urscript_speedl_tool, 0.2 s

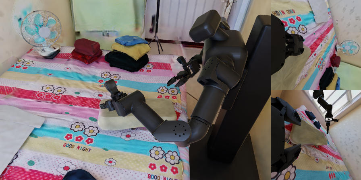R 247 848 1068, -74 30 -60, -39 54 75, 82. L -177 807 848, -52 62 58, 75 1 67, 0. Camera 969, 1 63 77, 100 -1 0

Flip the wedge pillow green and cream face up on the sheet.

speedl(in_tool([-0.042, -0.032, -0.027, -0.09, 0.05, 0.74]), a=5) # right
rq_move(0) # right
speedl(in_tool([0.010, 0.070, 0.057, -0.04, -0.15, 0.01]), a=5) # left
rq_move(255) # left
